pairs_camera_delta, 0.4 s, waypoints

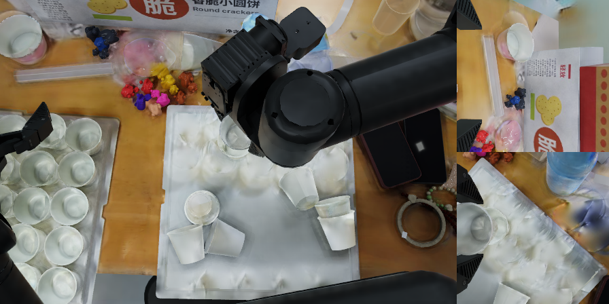R 21 -36 693, -3 24 97, 66 73 -16, 67. L -361 -88 705, 9 -63 77, 100 8 -5, 108. Camera 798, 0 -24 -97

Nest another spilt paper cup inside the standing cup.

R: position x=-4 y=-4 z=+4 rotation rx=+0.2 ry=+1.5 rz=-0.4 grip=-7
